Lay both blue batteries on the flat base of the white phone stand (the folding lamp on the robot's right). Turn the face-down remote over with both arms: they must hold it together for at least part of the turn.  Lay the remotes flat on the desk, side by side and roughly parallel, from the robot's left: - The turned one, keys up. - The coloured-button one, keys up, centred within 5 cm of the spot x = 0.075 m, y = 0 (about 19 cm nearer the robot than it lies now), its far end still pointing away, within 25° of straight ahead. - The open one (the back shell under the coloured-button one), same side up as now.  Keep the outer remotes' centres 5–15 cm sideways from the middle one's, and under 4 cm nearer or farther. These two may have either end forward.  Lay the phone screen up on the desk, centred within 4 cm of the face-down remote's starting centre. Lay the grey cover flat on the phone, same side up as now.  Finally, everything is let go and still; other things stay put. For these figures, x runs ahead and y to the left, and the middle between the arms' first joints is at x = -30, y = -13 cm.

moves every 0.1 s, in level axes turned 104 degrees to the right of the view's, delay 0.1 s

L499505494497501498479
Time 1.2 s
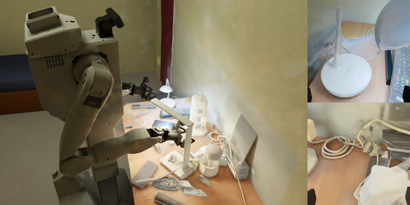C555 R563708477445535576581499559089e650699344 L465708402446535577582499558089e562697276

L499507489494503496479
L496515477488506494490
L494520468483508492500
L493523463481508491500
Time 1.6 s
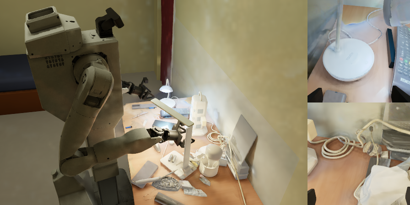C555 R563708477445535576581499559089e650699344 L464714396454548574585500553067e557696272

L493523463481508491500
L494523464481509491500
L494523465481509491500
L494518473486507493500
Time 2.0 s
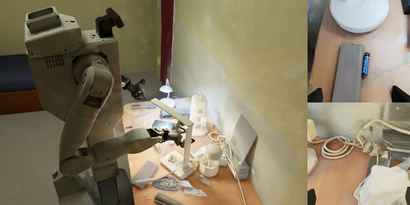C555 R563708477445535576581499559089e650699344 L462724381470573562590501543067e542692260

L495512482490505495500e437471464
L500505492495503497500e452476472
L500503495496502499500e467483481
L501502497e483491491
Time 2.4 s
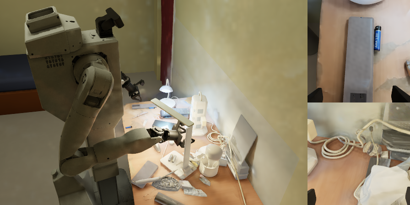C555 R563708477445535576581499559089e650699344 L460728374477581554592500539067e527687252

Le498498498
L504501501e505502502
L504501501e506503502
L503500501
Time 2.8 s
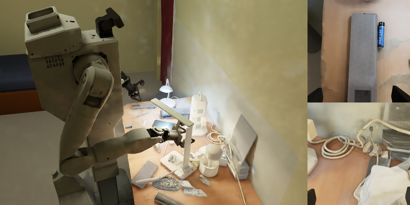C555 R563708477445535576581499559089e650699344 L459728373477582553592502538067e522684249

L502500501
Le505502502
Le505502502
hold
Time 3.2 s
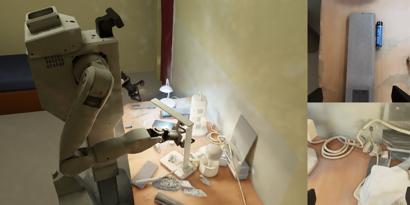C555 R563708477445535576581499559089e650699344 L459728373477582553592501538067e522684249

L500506501
L501513502499501499500
L501521502497502499500e484497500
L499522502497502499500e480495499
L495517502
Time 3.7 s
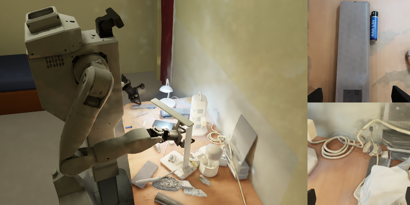C555 R563708477445535576581499559089e650699344 L462735374481583552593499536067e521684249

L494510501499501501500
L496508502e485496499
L498509502e483494498
L496508500
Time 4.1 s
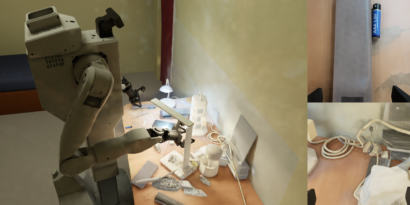C555 R563708477445535576581499559089e650699344 L462740374481584551594499535067e516683249

L494507500499500501500
L496506502
L498503502e483493498
L498503501e480491496
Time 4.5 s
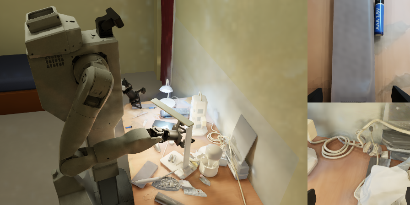C555 R563708477445535576581499559089e650699344 L461743375481584551593499536067e513682249

L496505499
L495504500
L496501501499500501463
L497498501500500501463e491496500
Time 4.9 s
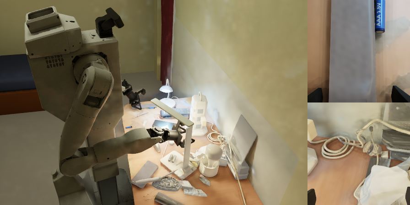C555 R563708477445535576581499559089e650699344 L461745374481585550594500535067e509679248

L498499501500500500477e492496499
L498499500500500500486
L498499501500500500486
L499500501500500500486
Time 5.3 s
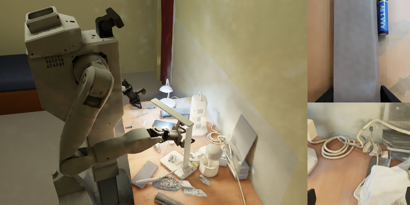C555 R563708477445535576581499559089e650699344 L461745375481584550594500535045e507679248

hold
hold
hold
hold
R494500493505497500483 L500493500
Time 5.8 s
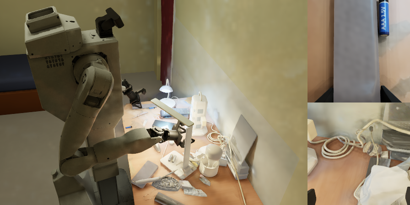C555 R563708477445535576581499559089e650699344 L460745375481584550594501535045e507679248

R488500485509494500483 L500486499
R477503471516488500491 L506476500502500496490e490489492
R471507461522484499500 L508468501505499493490e488485489
R467508455525482498500 L515471500508498486490
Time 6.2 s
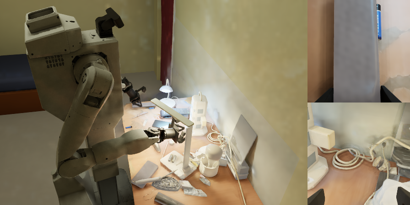C555 R555706470436519575574488566071e656697344 L462739375485584552593494536045e506677246

R468507456525482498500 L521477500510496481490
R468506457526483499500 L529482501512496476490e508491487
R467506458526483499500 L532483501513496475490e505487485
R465504459526482499500 L528482499512496476490
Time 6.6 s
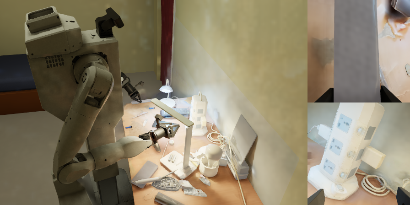C555 R541708451419495558555460573071e665694348 L470728377505576565585462538045e508674242

R465502460526482500500 L523480500512495477490
R466502460527482500500 L528480502513495476490e509491488
R465502459527482500500 L528481501513495475490e503486486
R465502460526482500500 L527483497511496477490
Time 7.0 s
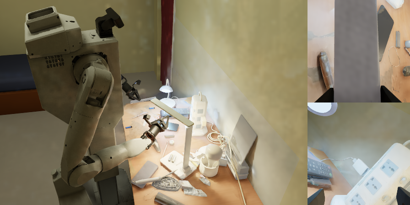C555 R526709432407478530536433564071e665697357 L480719378524556579563429532045e513672239

R465501461526483500500 L526482500512496477490
R464501461527483500500 L526481501513495475490e511494492
R464501460527482500500 L524481501512494476490e505490490
R465501462526483500500e482509548 L518489498508497483490
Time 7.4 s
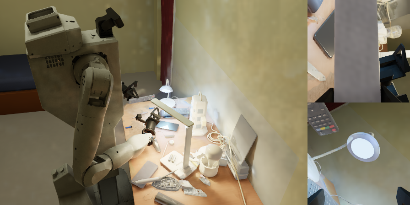C555 R511710413404473495522412541071e659701369 L491710379533530590532407519045e518670235

R466500465525483501500e480507551 L513492498506498488490
R474501474521486501500 L508497499503499493490e494493496
R480501484516491500500 L503499500e485489495
R490499494508496500500
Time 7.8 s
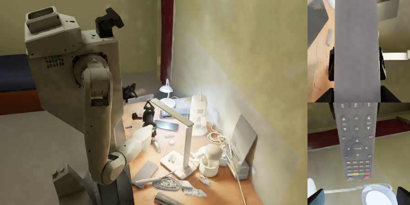C555 R499710399408479467517403516071e653704383 L496707379535517592517402512045e518668234

R497499499e499499512
R501502498e502499508
R501502500
R500501503
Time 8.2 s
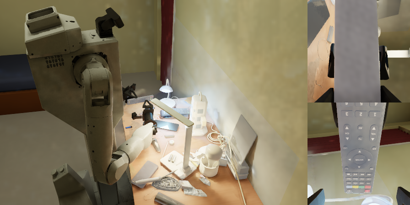C555 R498710396409481463516402512071e651704387 L496707379536518592517402513045e515666233

R500500502
hold
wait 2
R495499498
R490498497
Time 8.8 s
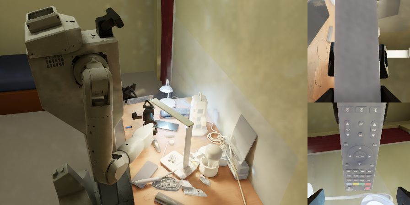C555 R498710397409481463516402512071e651704387 L496707379536518592517402513045e515666233

R484497494
R480496491e484503505
R481495491e485503506
R490497497
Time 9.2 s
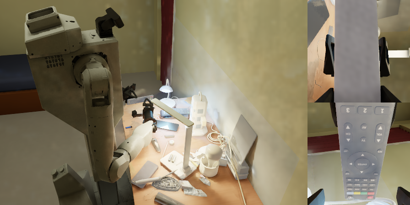C555 R492709394409481463516402512071e647705388 L496707379536518592517402513045e515666233

R492498501
R492499498
R491499497
R491497496
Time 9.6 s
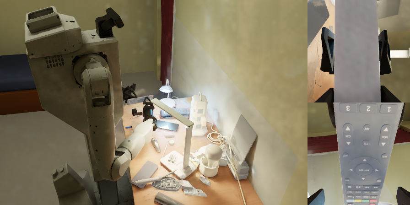C555 R489709394409481463516402512071e644705389 L496707379536518592517402513045e515666233

R492498496
R493499496e495501504
R493499496e495500504
R495499498
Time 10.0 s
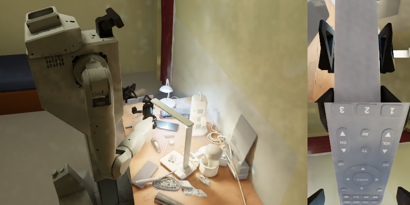C555 R487708393409481464516402512071e642706389 L496707379536518592517402513045e515666233

R498500499500500500460
R499501499500500500460
R499500499500500500474
R499501499500500500485
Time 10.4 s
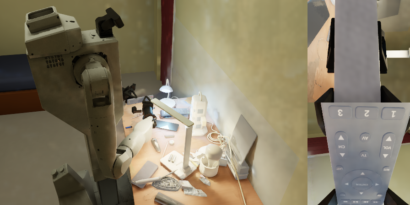C555 R486708392409481463516402512045e641706389 L496707379536518592517402513045e515666233

R500501499500500500486
R500500500500500500486
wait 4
R500500500502500497490 L500499500502500497490
R500500500505500493490 L500500500505500493490
R500500500510500486490 L501499500510500487490
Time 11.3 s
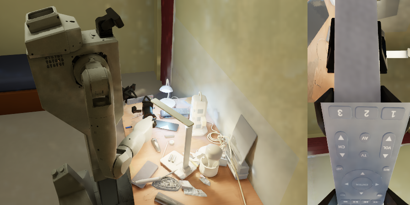C555 R485708392409484462513401511045e641706390 L496707378536515592514402511045e514666233

R501499501513500483490 L501500501513500483490e489505507
R502498502515500481490 L500500502514499481490e484506509
R502497502515500481490 L499499502514501481490
R501496503515501482490 L498498502514502482490
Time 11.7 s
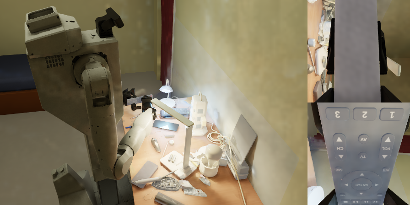C555 R485708391409514462488401493045e642705392 L496707378535489593489401492045e513669236

R500496503515500482490 L498499503514501481490e488512515
R500498502512500486490 L499500503510500485490e481505511
R499496503508500491490 L497498501507500491490
R499497503505500496490 L498498501503502496528
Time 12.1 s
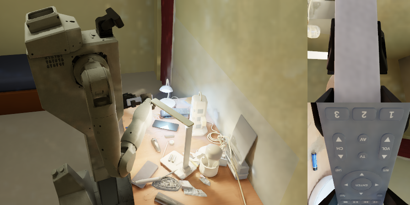C555 R485708392415541467465409476044e638705396 L496707378529465589466409475045e510673241

R500499502503500498490 L500499501501501498528e492498502
L501501501500500500521e492497500
L502502500
hold
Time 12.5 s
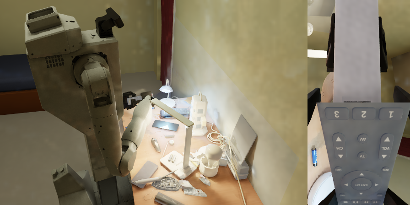C555 R484707392416544469463411474044e636706396 L496706378529461588463411473071e507673241

hold
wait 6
R500501500501500499490 L497502491
R499501500502500497490 L494504483
R499502500505500493490 L488509474496500505500e473472486
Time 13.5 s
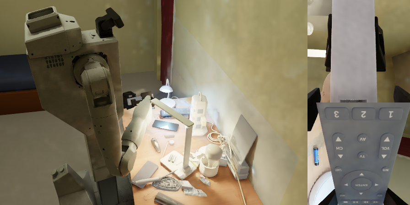C555 R485708393416545469462412473044e637706396 L496706378529461587463411473071e507673241

R498502498507500491490 L485513468493500511500e466462483
R495499498507499491490 L479512473488500522461e461454481
R494498498508499491490 L477512480483500529461
R494504502509498489490 L480509487482500530475
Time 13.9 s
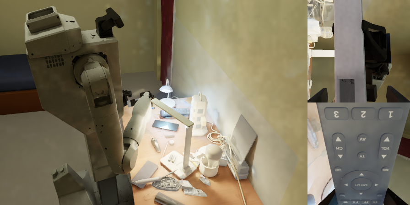C555 R486711392425561474449422464044e632706398 L487712368534480592485402484047e496659235

R493509503510497487490 L486507489483500530500
R491518508512496485490 L487510488483500530500
R490522510513494484490 L486510488483500530500
R490524511514493483490 L485511488482500531500e540503481
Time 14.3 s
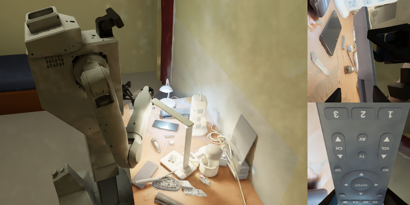C555 R484718395441579483436442450044e621705402 L478715364533518592529405508031e489645230

R489524512514494483490 L484508489483499531500e564526483
R488524511513494483490 L480511488481497535500e570534486
R489524511513493482490e461488520 L473511487479496541500e563529489
R489524511513493483490e461485524 L467508487478496544500e550523494
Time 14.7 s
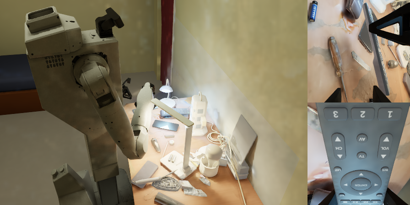C555 R482729399465594496430471435044e608703407 L473720361522547585561425525031e499646226

R489522515514494483490 L469504489480496542500e537518497
R491516514511496487490 L477502492483497535500
R491510506507497492490e476486518 L482503495486499529500
R495504500503498496490e486487522 L489503497489500521500e515516505
